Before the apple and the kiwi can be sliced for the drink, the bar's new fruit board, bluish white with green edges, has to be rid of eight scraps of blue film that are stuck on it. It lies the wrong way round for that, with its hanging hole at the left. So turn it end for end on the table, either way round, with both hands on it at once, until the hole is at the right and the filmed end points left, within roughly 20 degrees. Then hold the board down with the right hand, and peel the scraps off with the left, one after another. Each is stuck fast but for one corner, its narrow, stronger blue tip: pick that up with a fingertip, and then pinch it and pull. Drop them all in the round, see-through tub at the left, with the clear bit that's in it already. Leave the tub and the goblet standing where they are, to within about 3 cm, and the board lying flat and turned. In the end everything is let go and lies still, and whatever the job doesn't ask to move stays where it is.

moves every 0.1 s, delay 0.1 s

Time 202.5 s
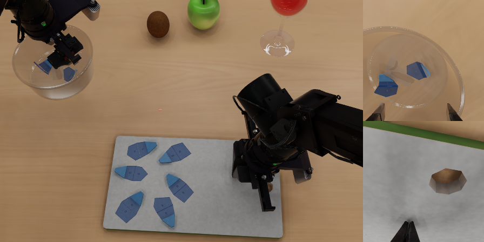C561 R515680318466594503508506401000 L436659374502599516565511425055

R498512501 L522505474498499501500
R498513501 L523506475498499501500
R498514500 L523507475497499501500
R498514501 L523509474497499501500
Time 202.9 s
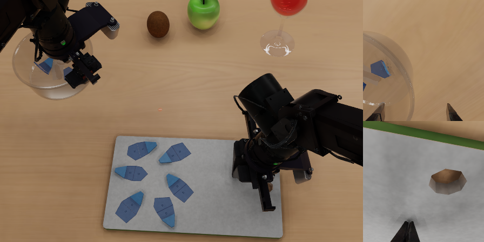C561 R515680318466594503507506400000 L445660363502599513564509424055

R498514501 L522509474497499501500
R498514501 L522509474497499501500
R498514501 L523509474498498501500
R498514501 L523509473498498501500
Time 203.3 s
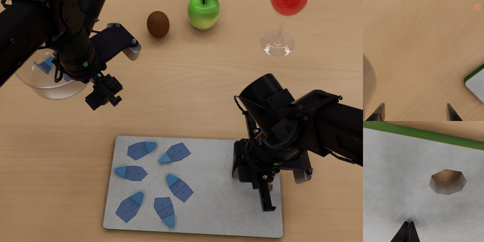C561 R515680318465594503507506400000 L454663353502600510564506423055

R498513501 L523509474497499501500
R498513501 L522509474497499502500
R498514501 L522510473497499502500
R498514501 L522509473497499502500
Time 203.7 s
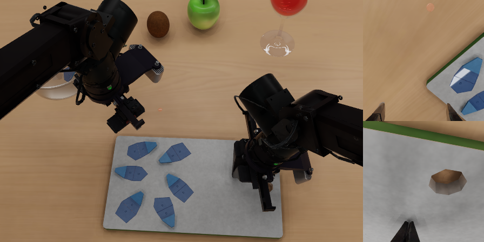C561 R515680318465594503507506400000 L464665343502600507563504423055

R498514501 L522509474497498501500
R498513501 L521509474497498501500
R498513501 L522510473497499501500
R498514501 L523510472497499501500
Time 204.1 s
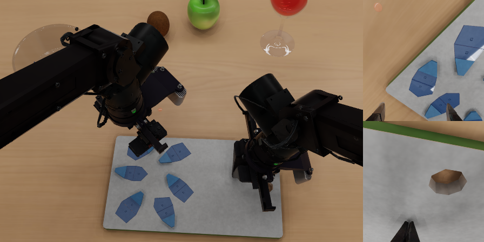C561 R515680318465594503507506400000 L473668333501600504563502422055

R498514501 L523510472497499501500
R498514501 L523511473497498501500
R498514501 L520512475497498501500
R498513501 L513510483498498501500
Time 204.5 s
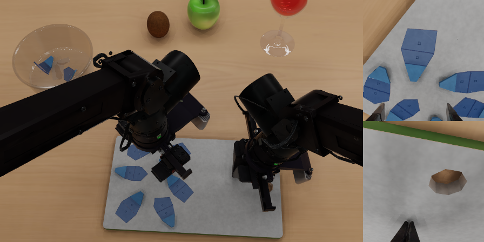C561 R515680318465594503507506400000 L482670322501600501562500422055

R498513501 L509511486498499502500
R498514501 L508512488498499502500
R498514501 L507514488497499502500
R498514501 L506513489497499502500
